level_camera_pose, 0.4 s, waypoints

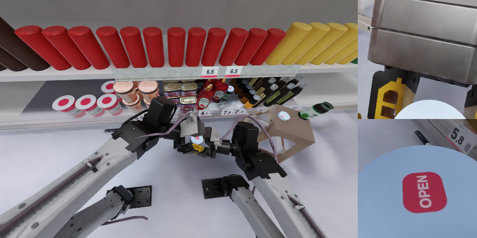R 86 420 122, -90 35 26, 28 1 96, 44. L 87 368 128, 90 44 -1, -1 -1 -100, 70. Camera 572, 3 87 48, 100 -4 0
R521605281410535526528501596044 L522592282590544499499499400070

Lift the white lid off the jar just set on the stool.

R521605281410535526528502596033 L522592282590543498499498400034
